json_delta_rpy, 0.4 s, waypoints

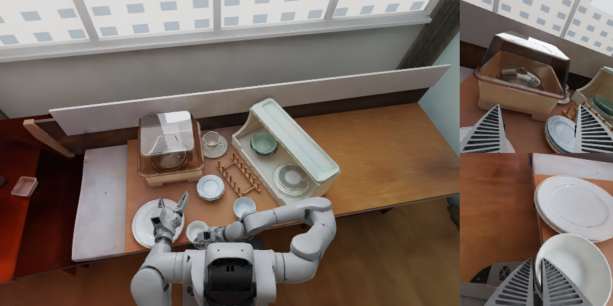R 202 145 58, 7 60 -80, 99 9 14, 12. L 362 248 233, 94 -3 -34, 9 -94 33, 119. Camera -164 23 1414, 55 -2 -84, 0 -100 3

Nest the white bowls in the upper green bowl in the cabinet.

{"right": {"position": {"x": -3.4, "y": -2.0, "z": 65.7}, "rotation": {"roll": -0.4, "pitch": 0.5, "yaw": 0.1}, "grip": 0.00}}
